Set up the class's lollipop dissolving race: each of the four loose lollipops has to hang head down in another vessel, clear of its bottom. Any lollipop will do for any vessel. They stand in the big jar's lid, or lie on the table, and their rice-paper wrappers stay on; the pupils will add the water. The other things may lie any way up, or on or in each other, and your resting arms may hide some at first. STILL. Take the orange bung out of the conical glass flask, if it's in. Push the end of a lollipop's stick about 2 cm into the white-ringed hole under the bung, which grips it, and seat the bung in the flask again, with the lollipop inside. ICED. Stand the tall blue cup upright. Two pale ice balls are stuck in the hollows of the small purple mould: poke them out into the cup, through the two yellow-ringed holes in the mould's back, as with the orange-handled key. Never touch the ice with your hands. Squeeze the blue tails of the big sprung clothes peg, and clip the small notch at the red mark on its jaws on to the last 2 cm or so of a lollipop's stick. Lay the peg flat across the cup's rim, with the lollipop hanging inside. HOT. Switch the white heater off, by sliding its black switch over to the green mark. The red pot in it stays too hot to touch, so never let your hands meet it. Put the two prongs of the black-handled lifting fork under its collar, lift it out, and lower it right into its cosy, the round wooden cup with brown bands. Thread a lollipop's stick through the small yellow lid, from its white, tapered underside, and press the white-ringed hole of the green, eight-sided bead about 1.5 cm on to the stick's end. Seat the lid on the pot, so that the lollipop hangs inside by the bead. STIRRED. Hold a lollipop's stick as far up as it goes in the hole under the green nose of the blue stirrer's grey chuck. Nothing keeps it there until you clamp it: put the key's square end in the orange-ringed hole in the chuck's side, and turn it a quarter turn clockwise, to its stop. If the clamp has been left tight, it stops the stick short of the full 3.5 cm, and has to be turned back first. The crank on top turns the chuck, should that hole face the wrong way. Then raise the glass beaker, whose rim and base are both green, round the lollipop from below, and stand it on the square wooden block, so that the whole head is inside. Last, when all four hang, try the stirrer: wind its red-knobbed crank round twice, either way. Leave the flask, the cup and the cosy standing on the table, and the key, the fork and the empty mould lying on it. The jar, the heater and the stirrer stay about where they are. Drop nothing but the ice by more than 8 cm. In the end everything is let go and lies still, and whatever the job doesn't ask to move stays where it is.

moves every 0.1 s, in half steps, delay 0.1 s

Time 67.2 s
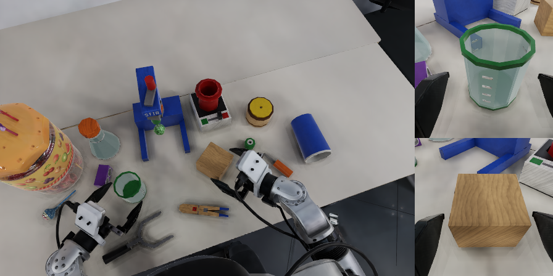C567 R509659302422537551555501583081e565642238 L455660281551522583585501448080e458650208

R487516508 L516512521
R492508504 L509506510
R497502501 L503504503
L503502503
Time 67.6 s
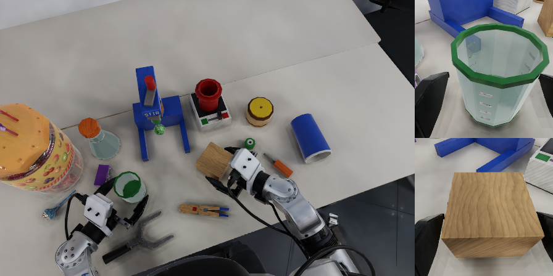C567 R506662304423538551556501583081e563643240 L457662285551523583585501448080e459650211

R497500501501500503474 L503500503502500501466
R497500501501500503474 L503500503502500501466
R497498501502500501484 L503500503502500501478
R498500499500500500489 L501502503500500500487
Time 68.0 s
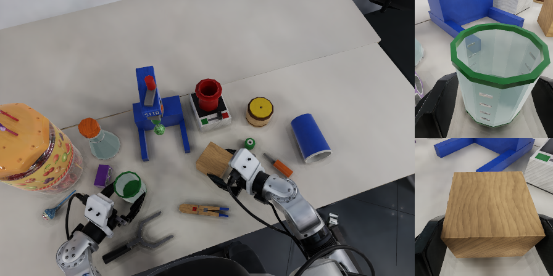C567 R506662304423537551556501583066e562643240 L458662285550523583585501448060e459650211

R498500499500500500489 L501500503500500500487
R498500499500500500489 L500502500500500500487
R498470499 L500472500
R499442497500498500490 L502444501
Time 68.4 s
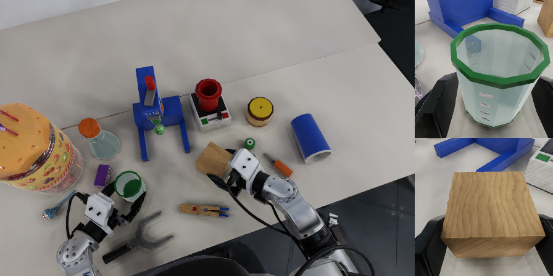C567 R506662304423538552556501583066e563643241 L458662285550523583585501448060e459650212

R488444498502464501490 L537448522503516499490
R477464498503430503490 L569468544503532497490
R478490496499418502490 L593502561501542496490
R482498491497420501490 L595522566497540497490
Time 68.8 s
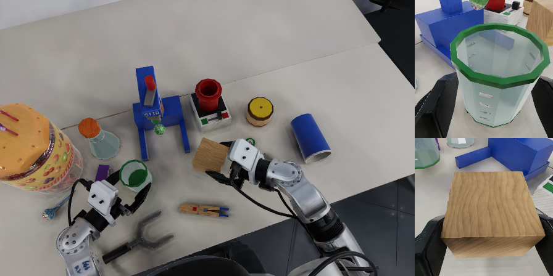C567 R503654304413538532534499594066e565640250 L464655291559521578580502440060e457650217

R491500490497450501490 L564528564496530501490
R501502496497478501490 L533526561497522503490
R507500498 L508518537499512504490
R505494504 L501512515499506502490
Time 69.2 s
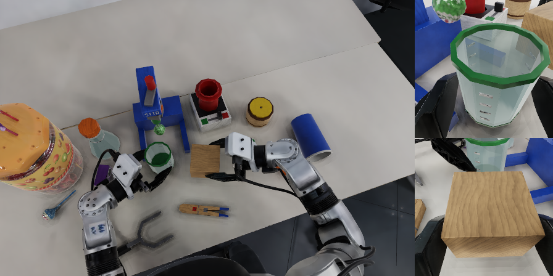C567 R501655302408538505506502600066e563637259 L473658302571523567568500427060e456647230

R504492506
R504492506 L499492502
R504492506 L499490502
R502492505 L499490502
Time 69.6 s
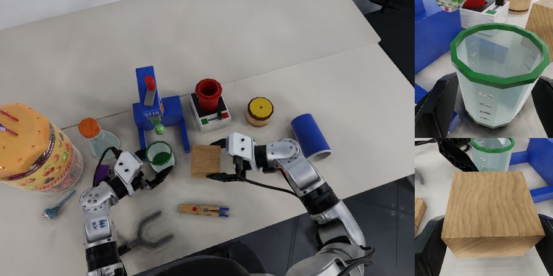C567 R501655302408538505506502600066e564637259 L473660303572524565567500426060e456646232

R501496504 L501490503
R499498502 L501492503
L499494502
hold
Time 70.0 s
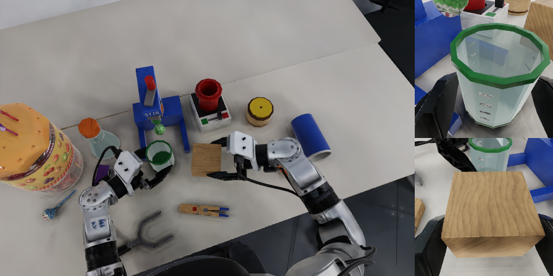C567 R501654303407538505506501600066e564637259 L473660303572523565567501426060e456646232

hold
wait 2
L500504517
L500510536
R477504481500498500490 L501512545
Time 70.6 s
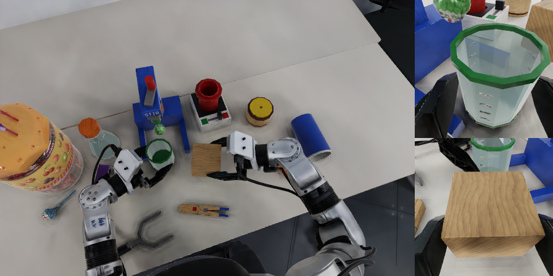C567 R501654303407537505506501600066e563637259 L473659305573523565566502425060e455645234

R455508460498494499490 L503514544
R446512449496492501490 L502512537
R438518454494494498490 L502500529
R430520464495496496490 L501488520
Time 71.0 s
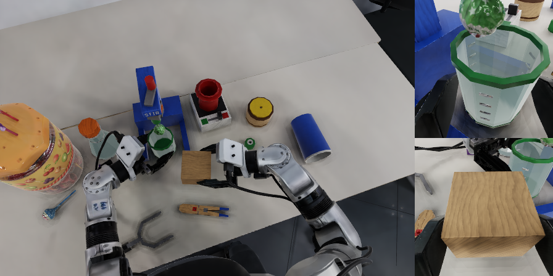C567 R493655297407536502503502600066e561639259 L474659313573523565566501425060e455640242

R421520467496496494490 L502476518
R447516476498496495490 L502482513
R452516504499500497490 L502464507
R449514530501506498490 L502448501
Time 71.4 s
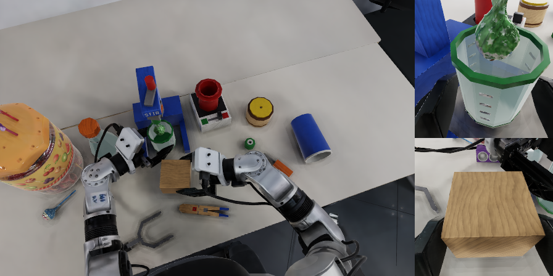C567 R483656294407537500501504600066e556641260 L474656315572523565567501425060e455639244

R455512530501506498490 L500450500
R471528532501510496490 L520452492499510497490
R481538540505514498490 L531444492502514494490
R487528536505512498490 L528454493502512494490
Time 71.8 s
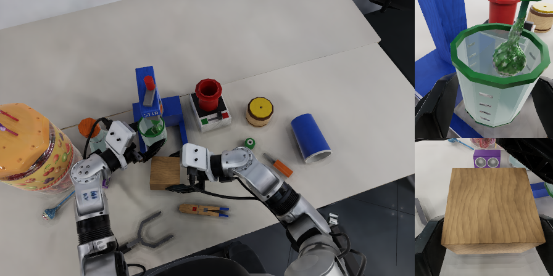C567 R477658298407537501503504600066e550642263 L472648315570525567569501427060e453639243

R491512501 L502482501
R492506510 L499496502
R490502526
R489504541
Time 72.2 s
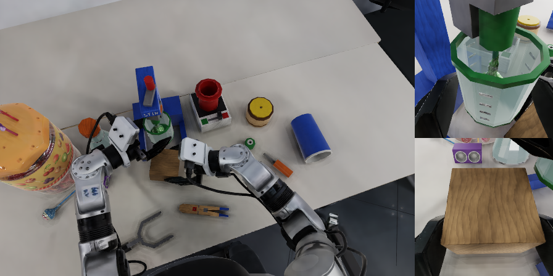C567 R476660302407537505506502600066e548641265 L474645315573523565566501425060e454638244

R492504546
R493506549
R493506549
R493508544
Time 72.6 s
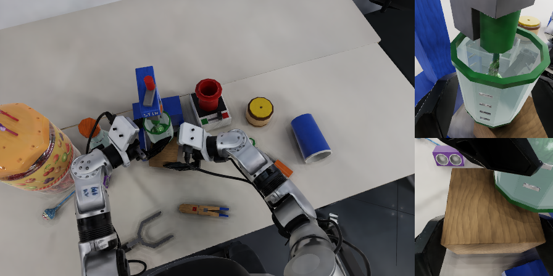C567 R475660312407537505506502600066e542637271 L474644315573523565566501425060e454638245

R493508542
R494512528
R495514513
R496512501
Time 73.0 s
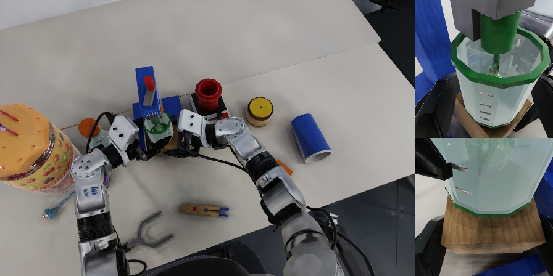C567 R475661319407537505507503600066e538634276 L474644315573523565566501425060e454638245

R495504496
R495504496503498499516 L500508500
R494504494501498498516 L500514500
R494504494501498498512 L500518500
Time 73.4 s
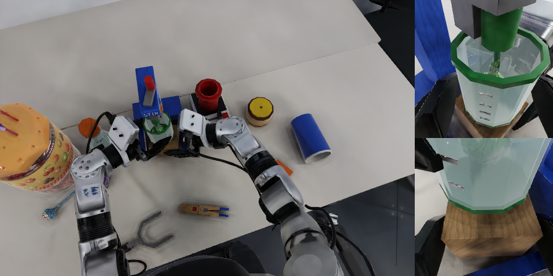C567 R475661319407536505507502600074e537633276 L474645315573523565566500425060e454638245

R495506492 L500522500
R496506494 L501518498
R498506495 L501512498
R516496497 L501506498
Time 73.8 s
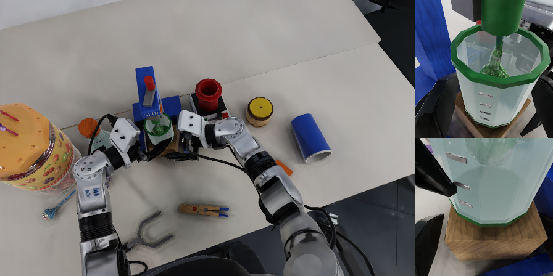C567 R474661318407537504506502600081e537634276 L474647315573523564566500425060e454638244

R529490498 L500504500
R536484500 L501504498
R527480501 L501504498
R523480502
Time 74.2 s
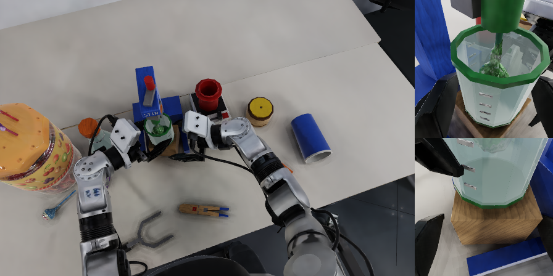C567 R478661318408538504506502600081e540635275 L474648315573523564566500425060e454638244

R520484503
R520486503
R520488503
R520488503
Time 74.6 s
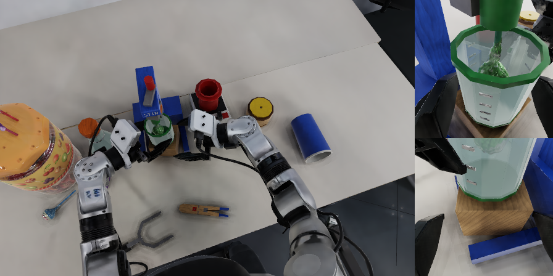C567 R481659318408538504505502600081e543635274 L474648315573523565566500425060e454638244

R520488503
R514490503
R509492503
R505492504
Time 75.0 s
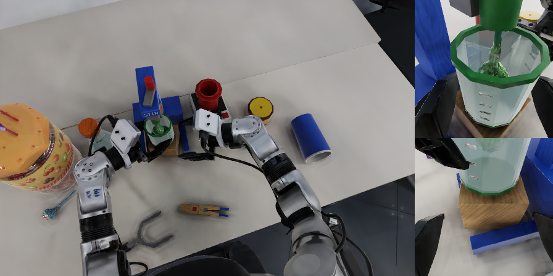C567 R484658317407538504505502600081e545635274 L474648315573523565566501425060e454638244

R505494504
R505496504
R506496506
R505496504
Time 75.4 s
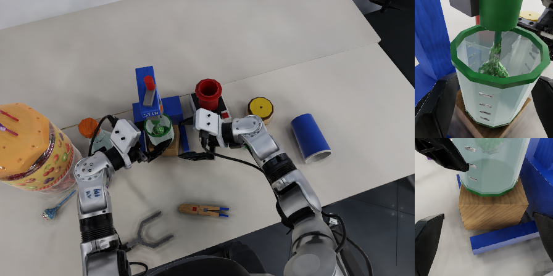C567 R484658318407537504506502600081e545635274 L474648315573523565566500425060e454638244

R503498503
hold
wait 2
R514494503507528498492 L499506502
R530486506514556497492 L499510504
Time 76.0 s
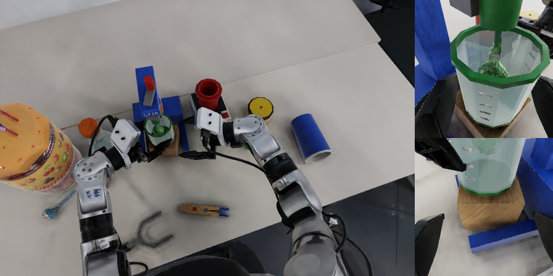C567 R485658318407537507508502600079e546635272 L474648315573523565566500425060e454638244

R538482507517574493495 L499510504
R538480514519580490500 L499504502
R539486514517582489500 L499500502501500503522
R545494512516584486500 L499500502501500503522
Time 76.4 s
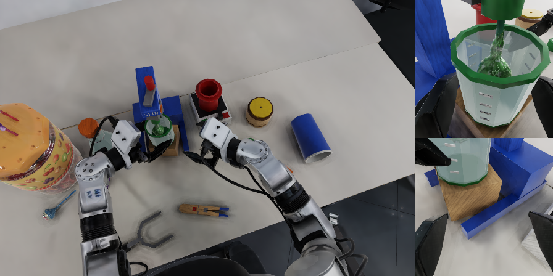C567 R491657318420539546548494588073e552642260 L474649315573523565566501425062e454638244

R555498518514586484500 L499500502500500500516
R560500522513586481500
R559506526509578482500
R556510529504570482500
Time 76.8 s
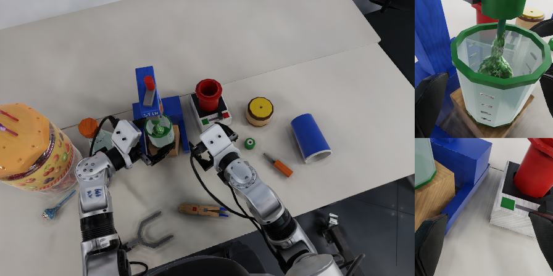C567 R499656322456539581584485553073e545648251 L474649315573524565566501425080e454638244

R536508519503542486500 L480492480
R516506508502520490500 L459484462
R507504498500504494500 L449478452
R499502496 L452476455
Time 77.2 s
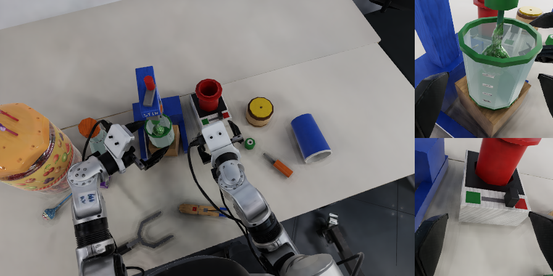C567 R505657325479540589593478531073e538649250 L469648312572524565567501426080e452639242

R495500496 L472484471
R493498495 L486492486
R493498495 L498498495
R495498496 L495502496
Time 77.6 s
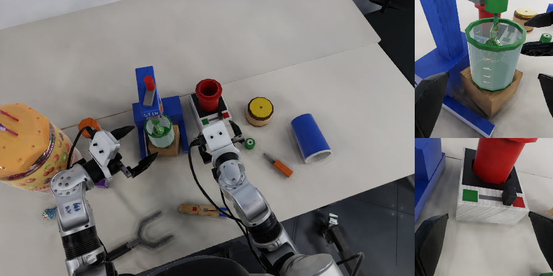C567 R506657325480540589593478531073e538649250 L465645308573523565566502425080e450640239

L497502497
L497502497
L497504497
hold
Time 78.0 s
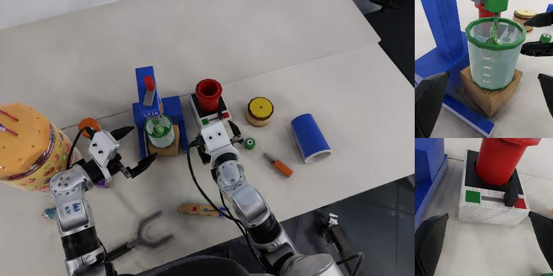C567 R505657325480540589592477531073e538649250 L465646307573523565567501425080e450640238

hold
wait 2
R496508518
R495514532500496500500
R494514530
